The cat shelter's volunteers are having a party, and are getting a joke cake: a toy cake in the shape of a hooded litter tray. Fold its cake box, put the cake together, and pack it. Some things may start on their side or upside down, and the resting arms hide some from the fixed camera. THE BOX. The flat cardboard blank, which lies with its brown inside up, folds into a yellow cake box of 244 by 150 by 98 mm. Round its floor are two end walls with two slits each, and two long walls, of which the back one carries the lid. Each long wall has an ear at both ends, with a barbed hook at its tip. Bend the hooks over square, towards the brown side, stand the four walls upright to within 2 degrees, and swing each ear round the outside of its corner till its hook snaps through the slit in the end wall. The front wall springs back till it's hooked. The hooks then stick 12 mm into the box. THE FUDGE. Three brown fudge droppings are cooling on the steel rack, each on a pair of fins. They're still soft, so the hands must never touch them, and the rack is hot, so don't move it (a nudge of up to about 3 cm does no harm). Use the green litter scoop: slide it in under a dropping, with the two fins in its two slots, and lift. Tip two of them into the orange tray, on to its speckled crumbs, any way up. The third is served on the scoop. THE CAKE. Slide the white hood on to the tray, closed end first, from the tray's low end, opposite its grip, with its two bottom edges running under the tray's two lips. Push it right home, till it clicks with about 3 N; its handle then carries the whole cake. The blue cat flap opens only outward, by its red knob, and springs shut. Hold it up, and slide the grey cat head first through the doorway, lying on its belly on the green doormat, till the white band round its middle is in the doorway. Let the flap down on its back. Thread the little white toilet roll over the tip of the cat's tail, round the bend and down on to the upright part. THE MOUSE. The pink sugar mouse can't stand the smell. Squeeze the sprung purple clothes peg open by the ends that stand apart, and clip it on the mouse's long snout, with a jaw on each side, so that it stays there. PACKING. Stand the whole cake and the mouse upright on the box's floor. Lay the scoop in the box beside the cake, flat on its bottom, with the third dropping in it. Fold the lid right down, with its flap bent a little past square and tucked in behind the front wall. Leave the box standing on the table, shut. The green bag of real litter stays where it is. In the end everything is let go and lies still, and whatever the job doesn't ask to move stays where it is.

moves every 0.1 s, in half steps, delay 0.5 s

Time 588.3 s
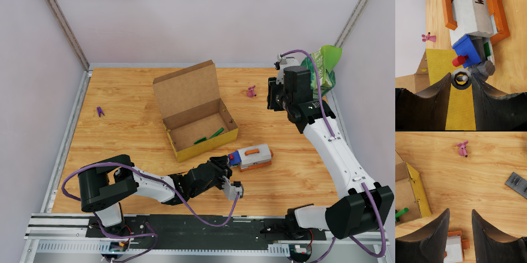C559 R561677388492558581600500509032 L524716347577536553498583445026

L512504499463498490490
L512504499462500492490
L510504499462500492490
L510504499464500492490
L508506497464500492490
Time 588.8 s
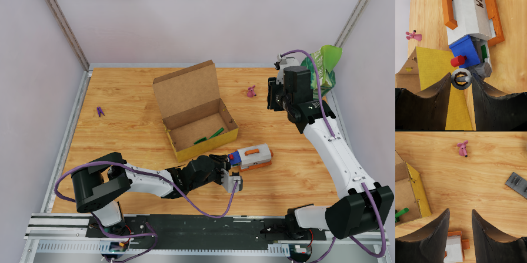C559 R561677388492558581600500509032 L524717348578541546503572431026

L510506495468500494490
L510508493472502496490
L511510491480502499490
L511510487484502499490
L509510487488504499490
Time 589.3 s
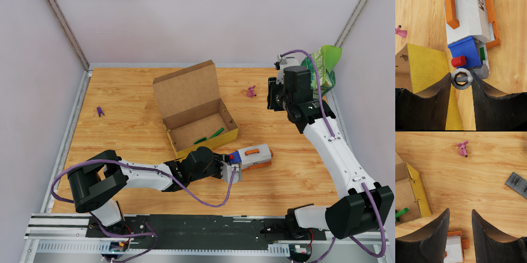C559 R561677388492558581600500509032 L524717349580544540507560420026

L511510487488504499490
L511510487488504501490
L511510487488504501490
L511510487488504501490
L511510487490504499490
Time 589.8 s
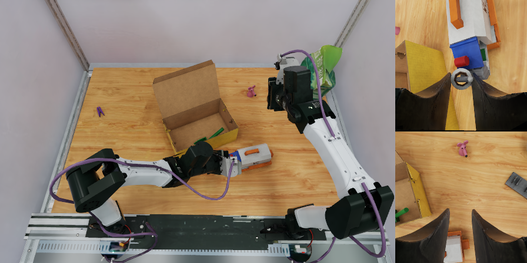C559 R561677388492558581600500509032 L524716350581546538510553416026

L511508487490504499490
L511508487490504499490
L511510487490504499490
L511508487490504499490
L511508487490504499490
L511508489490504499490
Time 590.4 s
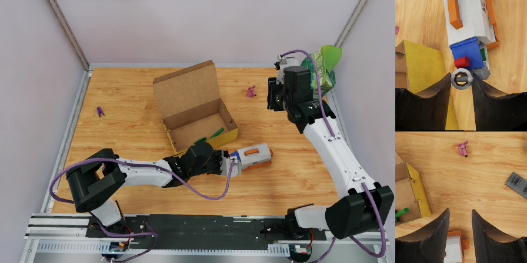C559 R561677388492558581600500509032 L524716350580546538510552415026

L511508489490504499490
L511508487490504499490
L511510485490504499490
L511510483490504499490
L511512481490504499490
L509512481490502499490
L509512481490502499490
L507512484490502499490
L507512484490502499490
L507512484490502499490
L507512484490502499490
L507512484492502499490
L507512484492502499490
L507512484492502499490
L507512484492502499490
L507512484492502501490
L507512484492502501490
L507512484492502501490
L507512484492502501490
L507512484492502501490
L507512484492504501490
L507512484494504502490
L507512484494504502490
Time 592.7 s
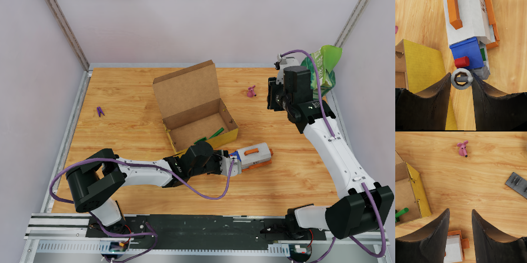C559 R561677388492558581600500509032 L524716350580546538510551415026

L507512486494504502490
L507512484494504502490
L507512482494504502490
L507512480494504502490
L508514476494504502490
L508514474494504502490
L508514470494504502490
L506516472494502502490
L504516476494502502490
L503516478492502501490
L503516478492504501490
L503516480494504502490
